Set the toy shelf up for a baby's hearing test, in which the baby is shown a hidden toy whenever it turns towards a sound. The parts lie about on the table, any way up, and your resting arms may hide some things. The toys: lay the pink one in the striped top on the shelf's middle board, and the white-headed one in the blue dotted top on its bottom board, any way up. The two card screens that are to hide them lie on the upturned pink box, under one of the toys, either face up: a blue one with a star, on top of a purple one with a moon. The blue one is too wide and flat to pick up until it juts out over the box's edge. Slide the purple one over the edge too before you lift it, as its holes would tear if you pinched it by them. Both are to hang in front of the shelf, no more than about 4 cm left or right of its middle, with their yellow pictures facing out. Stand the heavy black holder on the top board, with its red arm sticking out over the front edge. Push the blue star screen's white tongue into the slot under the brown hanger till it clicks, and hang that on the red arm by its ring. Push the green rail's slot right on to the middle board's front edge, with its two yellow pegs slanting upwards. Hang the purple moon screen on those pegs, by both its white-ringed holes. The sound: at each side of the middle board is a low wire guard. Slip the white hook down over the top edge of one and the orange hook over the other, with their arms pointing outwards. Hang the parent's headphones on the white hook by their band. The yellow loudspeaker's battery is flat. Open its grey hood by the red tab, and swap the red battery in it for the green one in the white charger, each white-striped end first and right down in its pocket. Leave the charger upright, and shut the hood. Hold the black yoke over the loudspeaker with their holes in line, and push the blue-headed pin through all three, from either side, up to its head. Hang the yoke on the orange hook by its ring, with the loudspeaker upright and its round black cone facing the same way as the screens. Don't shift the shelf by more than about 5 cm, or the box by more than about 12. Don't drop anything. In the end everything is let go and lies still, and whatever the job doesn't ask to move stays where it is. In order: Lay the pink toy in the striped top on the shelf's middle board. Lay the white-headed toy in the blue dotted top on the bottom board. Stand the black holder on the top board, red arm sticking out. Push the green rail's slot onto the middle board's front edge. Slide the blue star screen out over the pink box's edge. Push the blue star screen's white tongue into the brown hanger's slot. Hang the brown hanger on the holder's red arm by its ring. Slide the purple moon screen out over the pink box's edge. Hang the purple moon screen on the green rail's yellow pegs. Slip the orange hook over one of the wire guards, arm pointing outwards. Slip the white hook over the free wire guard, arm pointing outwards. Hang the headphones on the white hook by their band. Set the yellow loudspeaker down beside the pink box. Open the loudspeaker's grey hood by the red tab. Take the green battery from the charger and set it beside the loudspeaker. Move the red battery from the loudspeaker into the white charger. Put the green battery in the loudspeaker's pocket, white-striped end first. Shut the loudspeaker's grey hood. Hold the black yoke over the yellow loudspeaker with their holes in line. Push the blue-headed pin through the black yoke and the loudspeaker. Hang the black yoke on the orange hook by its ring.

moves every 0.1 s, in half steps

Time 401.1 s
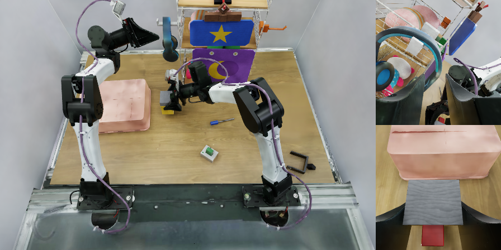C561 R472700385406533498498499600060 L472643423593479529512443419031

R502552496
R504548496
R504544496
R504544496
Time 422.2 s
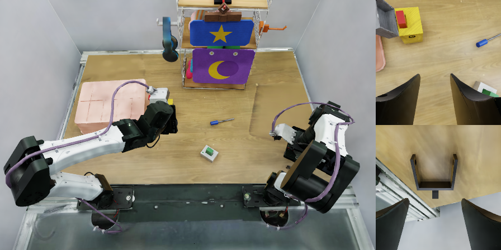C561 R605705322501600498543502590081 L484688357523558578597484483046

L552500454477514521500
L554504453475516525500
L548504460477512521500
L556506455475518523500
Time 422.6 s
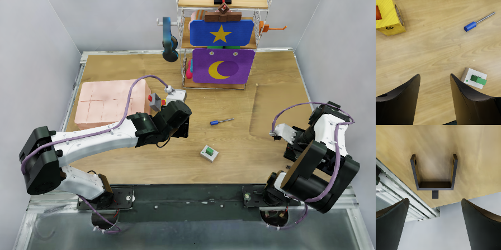C561 R605705322501600498543502590081 L493687351525567570596491474046

L556508451471520525500
L544506462477516519500
L550506458473520521500
L546512456471522525500
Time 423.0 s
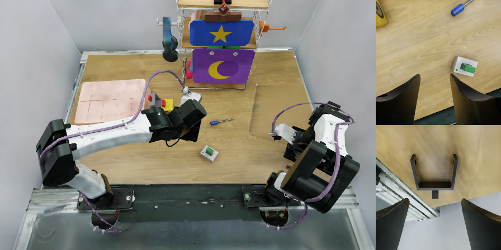C561 R605705322501600498543502590081 L502687345525576559594495466046

L560508455467528528500
L566512453466532530500
L550520452464536534500
L538522456464536536500
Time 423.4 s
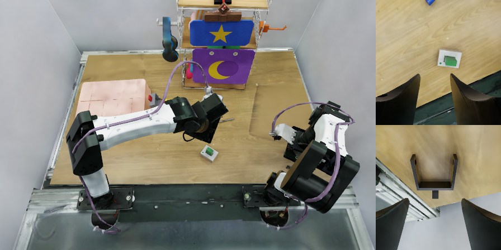C561 R605705322501600498543502590081 L514688341525586544588499453046

L518520465473526529500
L510524468479520523500
L501528470485514519500
L509524478489510513500
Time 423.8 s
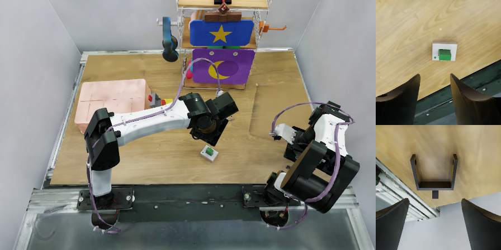C561 R605705322501600498543502590081 L517690338521592534584501446046

L515524485492508510500
L515522487494506510500
L515518489496504508500
L516516491496504508500
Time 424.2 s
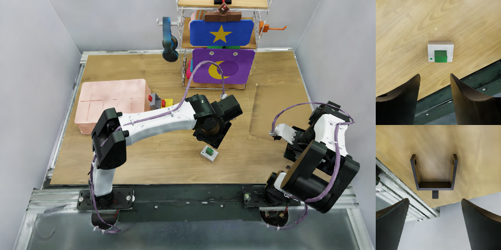C561 R605705322501600498543502590081 L519693337519593531582502443046

L515516489496504508500
L512514493496504506500
L506512492496504506500
L502508492498502506500
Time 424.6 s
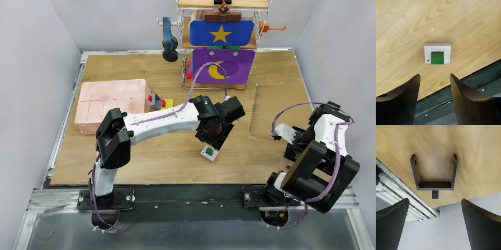C561 R605705322501600498543502590081 L521695336519594529581502442046

L502506494
L502506494
L500506496
L500506496
L500506496
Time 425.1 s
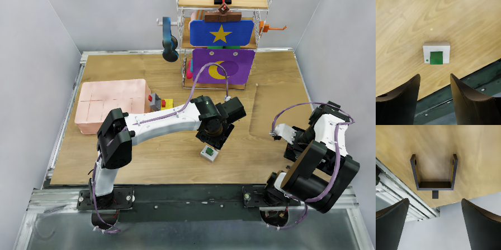C561 R605705322501600498543502590081 L521695336518594529581502442046

L498504498
hold
hold
hold
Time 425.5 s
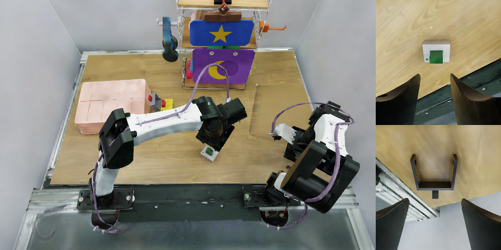C561 R605705322501600498543502590081 L521696335517595528581503441046

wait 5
L498516504
L496536506
L496536506498500500500
L496546504
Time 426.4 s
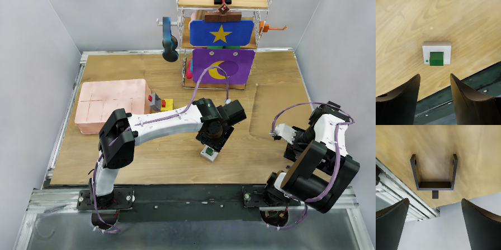C561 R605705322501600498543502590081 L521698335516595528581504441046

L502544504
L502544502498500498500
L500548502
L500546502
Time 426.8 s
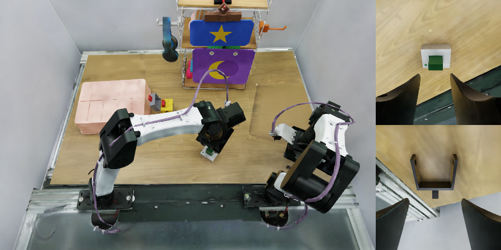C561 R605705322501600498543502590081 L521701335517594529581503441046

L500544504
L498538502
L498538502
L498538504
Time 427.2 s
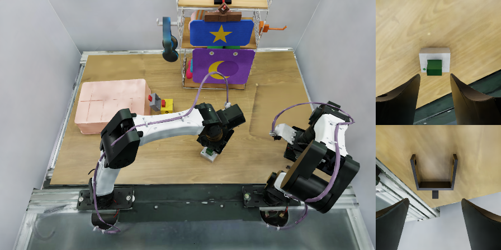C561 R605705322501600498543502590081 L522704336518594529581503441046

L498540504498500498500
L496542502
L494536502
L496526504
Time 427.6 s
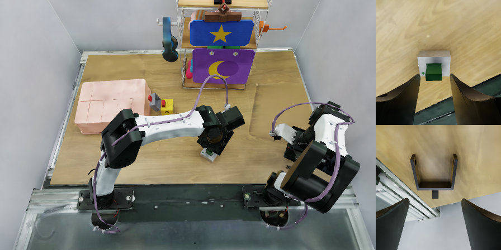C561 R605705322501600498543502590081 L522707336518594529581502441046

L496522504
L494522502
L492522502
L490522502
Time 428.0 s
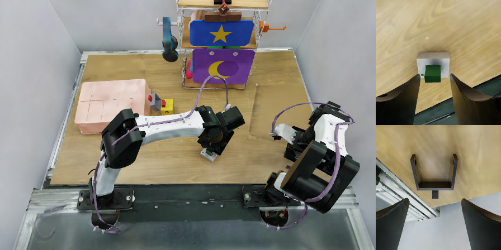C561 R605705322501600498543502590081 L523707336519594529581502441046

L492520500
L496512500
L500506498
hold
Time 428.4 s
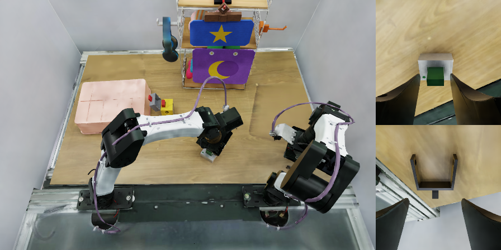C561 R605705322501600498543502590081 L522709336518594528581502442046

hold
hold
hold
L500498500500500502460
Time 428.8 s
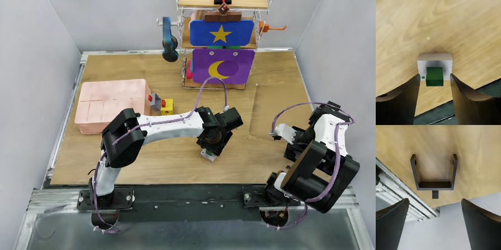C561 R605705322501600498543502590081 L522710336518594528581502441040

L500498500500500500460
L500498500500500500466
L500498500500500500476
L500498500500500500476
L500498500500500500476
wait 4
L502458502502500498490
L506418502504500494490
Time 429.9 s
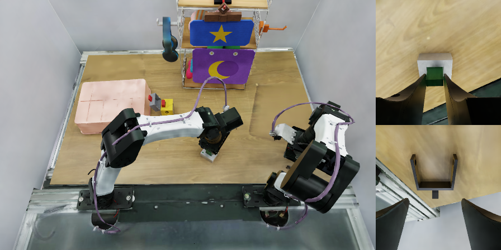C561 R605705322501600498543502590081 L522709336518594528581502441026

L493394512502508496490
L481378523502516496490
L458392540502532500490
L439408553502542502490
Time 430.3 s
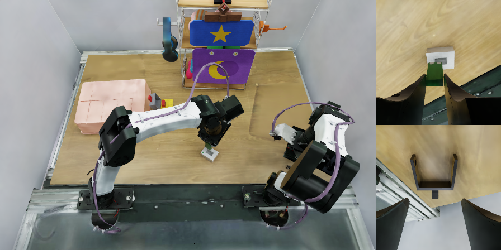C561 R605705322501600498543502590081 L520698340520595526576502436026

L450432540502536500490
L452448538502544500490
L454456538502550500490
L448464550500560498490
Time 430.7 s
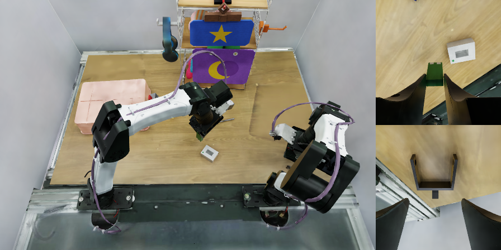C561 R605705322501600498543502590081 L512695348521596521563503423026

L439468561502562498490
L439484563500562498490
L445500555500564498490
L464500530498552498490
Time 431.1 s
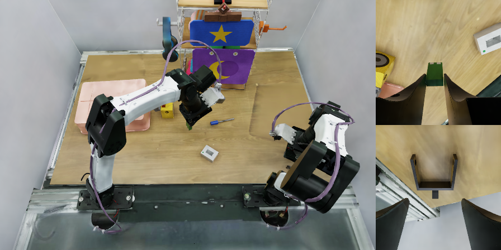C561 R605705322501600498543502590081 L502695359525596515543503410026

L467512526498552498490
L469518523498548498490
L467526524496546500490
L469526527498540498490
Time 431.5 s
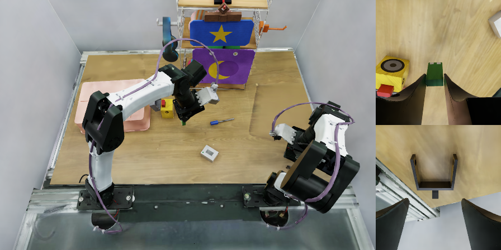C561 R605705322501600498543502590081 L497697365527596510524503403026

L477526523498534498490
L485526513498530498490
L494524510498524498490
L496522508496520496490
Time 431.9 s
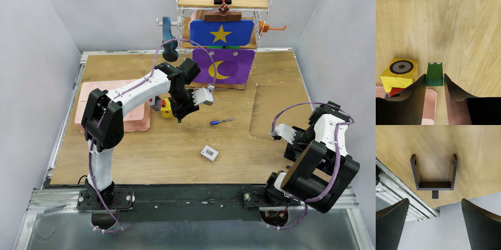C561 R605705322501600498543502590081 L493699368528596507512504401026

L498520508496518496490
L496520508496516496490
L496518508498514496490
L498516506498512496490
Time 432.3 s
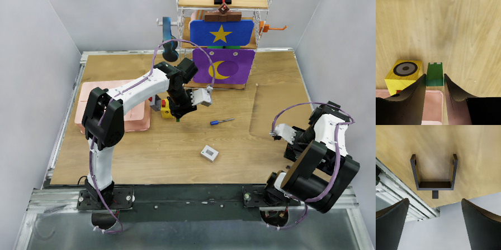C561 R605705322501600498543502590081 L492701370528596505506504400026

L502514502498510496490
L504512498496506496490
L506510496496504496490
L506510494496502496490
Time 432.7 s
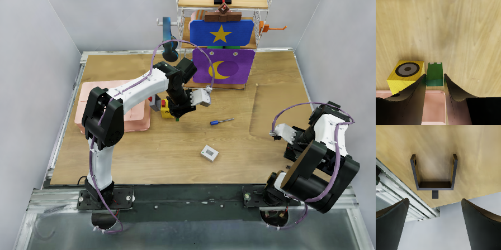C561 R605705322501600498543502590081 L491701371529596505504504400026

L506510494496502496490
L506510494
L504508494
L504504498
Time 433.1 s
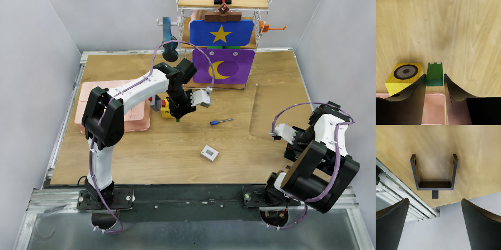C561 R605705322501600498543502590081 L492702370530595504503503400026

hold
hold
hold
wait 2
L500512500500500498490
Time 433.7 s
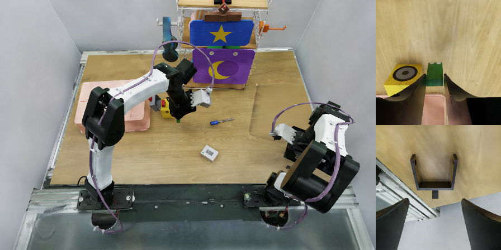C561 R605705322501600498543502590081 L492702370531595503503502400026

L500522500500500494490
L500530500500500494490
L500528500500500494490
L506516506504500492490
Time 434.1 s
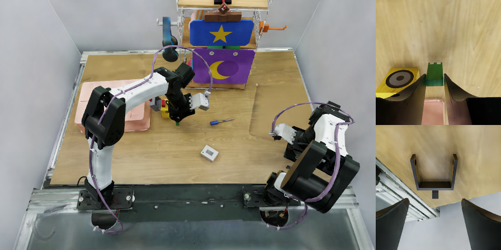C561 R605705322501600498543502590081 L491708369532595501503500400026

L510512506504502490490
L508510504504502492490
L506508504504500494490
L506506504504500494490
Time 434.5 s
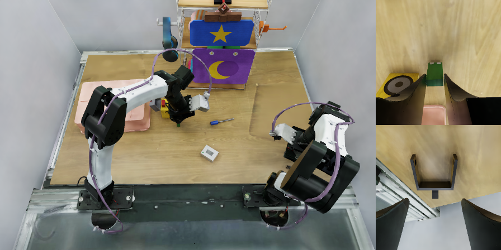C561 R605705322501600498543502590081 L492711369534594502503501400026

L504502502
L504498502
L502494502
L502494502
L502494502
L502494502
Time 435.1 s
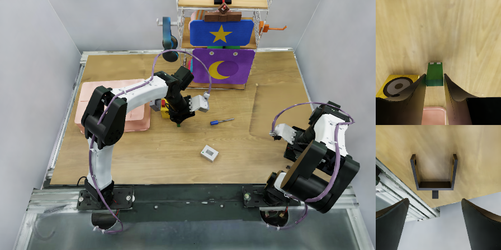C561 R605705322501600498543501590081 L492711370535594502503501400026

L502496502
L504494502
L504496502
L504496502
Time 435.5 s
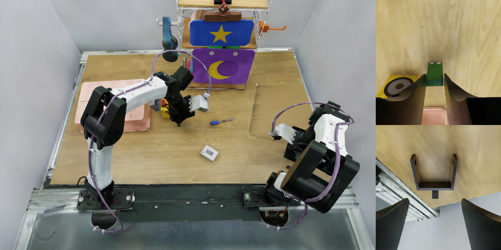C561 R605705322501600498543501590081 L492711370535594503503502400026

L502496500
L500496500
L500496500
L500496500500500500514
L500496500500500500514
L500496500500500500513
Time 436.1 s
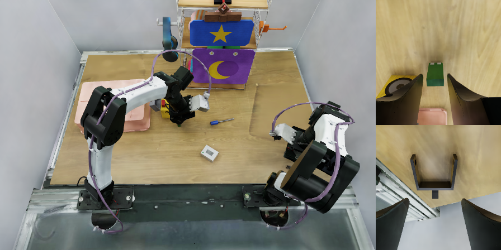C561 R605705322501600498543501590081 L492711370536593503503503400038

L498496498
L498496498
L498496498
L498496498
L498496498
L498496498
L498496498
L498496498
hold
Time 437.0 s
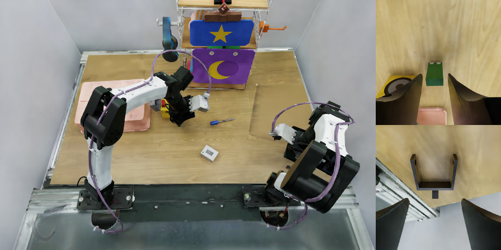C561 R605705322501600498543501590081 L492711370535593503503502400039

hold
L502496502
L502496502
L502496502
L502496502
L504496502
L502496502
L502498502
L502498502
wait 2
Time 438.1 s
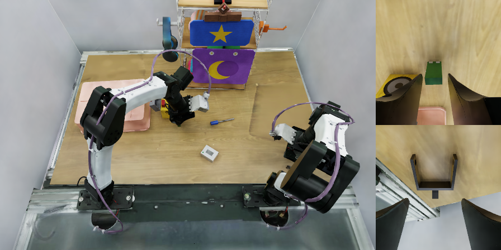C561 R605705322501600498543501590081 L492711369535594503503502400039

hold
L504478506502500498500
L504454508504500496500
L500442506
L494440500500500500500
L482440499496500508500
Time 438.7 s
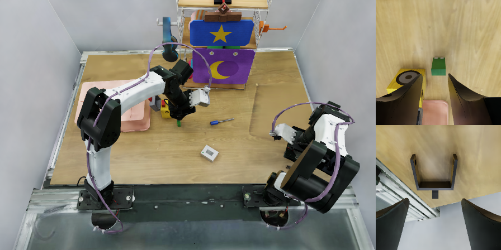C561 R605705322501600498543501590081 L493702371538592506503505400039

L472440501491500514500
L455430518491500522508
L441428529491500530508
L420448546490502542506
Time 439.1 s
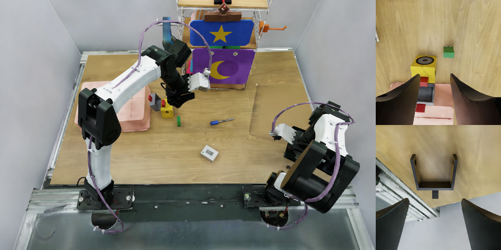C561 R605705322501600498543501590081 L492683378538592511503510401046

L403476549487502551500
L408524530482502549500
L422556508480502543500
L439570487478502535500
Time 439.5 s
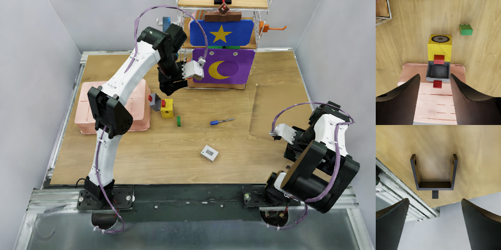C561 R605705322501600498543501590081 L483679385525596510502510401046

L458562490485504527500
L468562496487502521500
L472562501489502519500
L474560505489500517500
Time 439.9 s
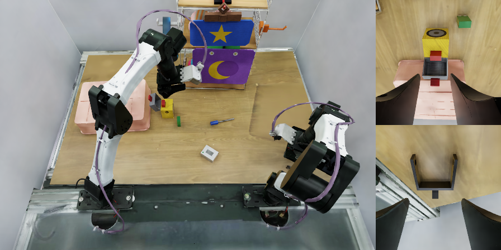C561 R605705322501600498543501590081 L480682384520598507500507400046

L476558509491500516500
L479552511493500514500
L482552509493500514500
L486550507493500514500
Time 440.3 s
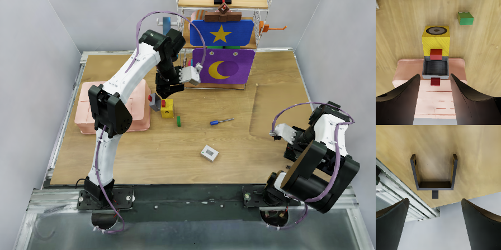C561 R605705322501600498543501590081 L479683385519598507500507400046

L488548507493500512500
L488548505493500512500
L488548505493500512500
L490544506493500512500
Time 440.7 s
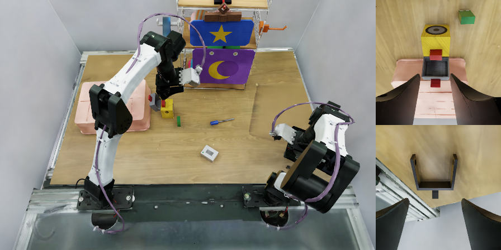C561 R605705322501600498543501590081 L478686385516599505500505400046

L492532506496500508500
L496516504
hold
L500490500
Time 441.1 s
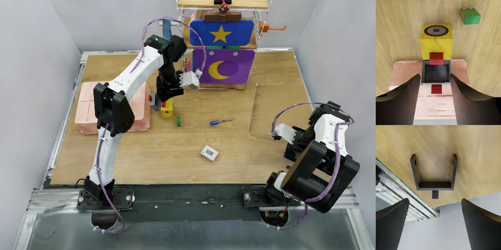C561 R605705322501600498543501590081 L477690386513599503500504400046

L500490498
L500490498
L500490498
L500490498
L500490498
L500492498
L500492498
L500492498
L500496498
L500500498500498496500
L498512498
L498524498
L500532502
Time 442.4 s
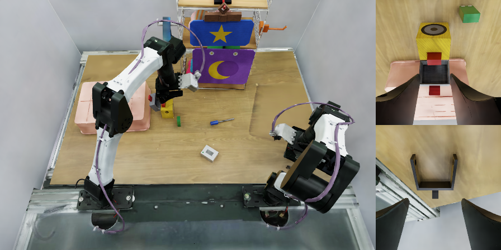C561 R605705322501600498543501590081 L475693385512599502500502400046

L506534506500500494500
L508530508502500494500
L508528508502500494500
L506528506
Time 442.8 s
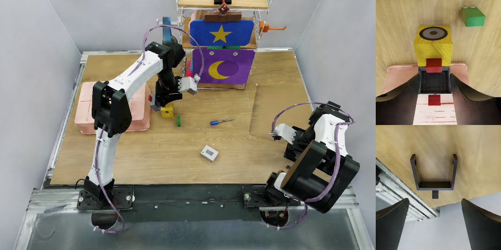C561 R605705322501600498543501590081 L475698385512599502500501400046

L506524504
L508516506502500494500
L508514504502500494500
L508514504502500494500
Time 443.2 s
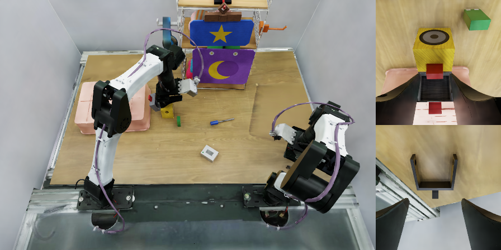C561 R605705322501600498543501590081 L475701385512599502501502400046

L506518502
L504514500
L506508502
L506502502
